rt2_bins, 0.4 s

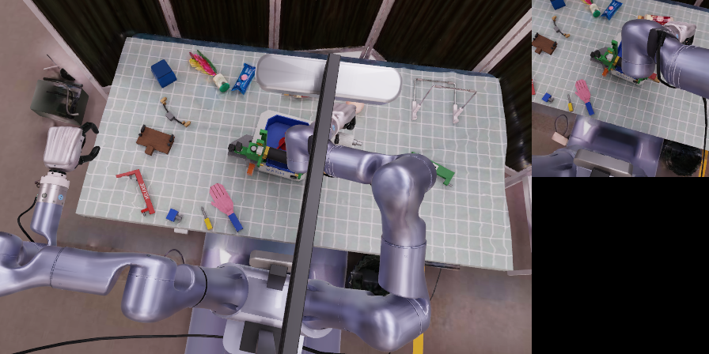R 429 -100 258, -18 20 -96, 96 -17 -22, 35, tips -30 92 115, -47 120 137, -41 79 80, -55 82 68, -71 77 58. L 320 500 284, 50 -42 -76, 85 6 52, 33, tips 10 100 123, 30 123 149, 33 77 94, 46 80 80, 63 78 73. Camera 20 15 1177, 28 4 -96, 14 -99 0

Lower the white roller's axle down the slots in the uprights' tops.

0 120 164 134 128 132 132 221 128 128 128 128 128 128 128 128 128 128 128 128 128 128 128 128 128 128 128 128 128 161 128 128 128 128 128 128 128 128 128 128 128 128 128 128 128
